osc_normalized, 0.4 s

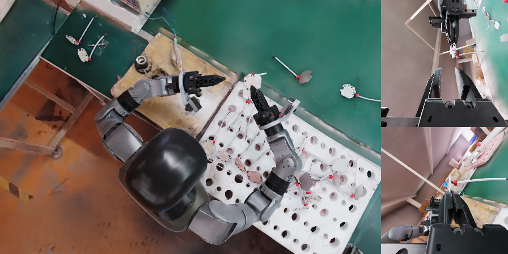R 331 -8 228, 37 92 15, 58 -10 -81, 2. L 291 74 227, 63 -71 32, 49 5 -87, 25. Camera 41 -37 987, 13 11 -98, 66 -75 0

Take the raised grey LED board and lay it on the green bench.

[0.003, -0.004, 0.005, -0.003, -0.002, -0.002, 1.00, -0.004, -0.005, 0.000, 0.004, -0.007, -0.009, 0.36]
